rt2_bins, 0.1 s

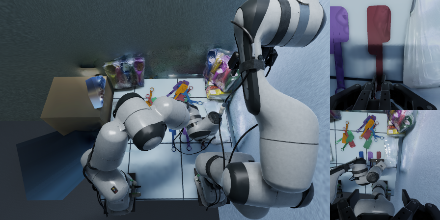R 271 -321 614, 0 0 -100, 0 -100 0, 90. L 222 -252 13, 2 0 -100, 0 -100 0, 13. Camera -171 4 1183, 48 -2 -88, -7 -100 -1

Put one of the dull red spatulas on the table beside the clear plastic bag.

0 128 128 128 128 128 128 0 128 128 129 128 128 128 255
